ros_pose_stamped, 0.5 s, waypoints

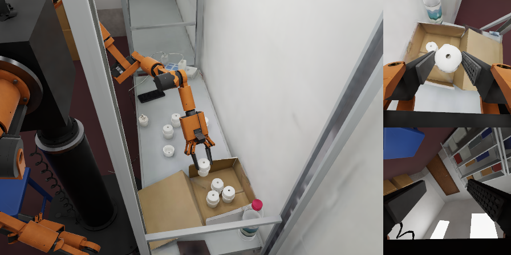R -199 -212 80, -90 44 -5, -40 -76 51, 73. L 495 -157 180, 15 -55 -82, -96 -27 0, 46. Camera 331 -744 1008, 13 68 -72, 98 -18 1
right_pose: {position: {x: -0.1994, y: -0.2121, z: 0.0797}, orientation: {x: 0.636, y: -0.345, z: -0.690, w: 0.026}}
right_gripper: {position: 0.0726}
left_pose: {position: {x: 0.4953, y: -0.1569, z: 0.1797}, orientation: {x: 0.759, y: -0.578, z: 0.239, w: 0.180}}
left_gripper: {position: 0.0463}

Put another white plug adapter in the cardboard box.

right_pose: {position: {x: -0.1999, y: -0.2119, z: 0.0797}, orientation: {x: 0.635, y: -0.345, z: -0.690, w: 0.027}}
left_pose: {position: {x: 0.4888, y: -0.1831, z: 0.1431}, orientation: {x: 0.729, y: -0.612, z: 0.237, w: 0.195}}
left_gripper: {position: 0.0297}
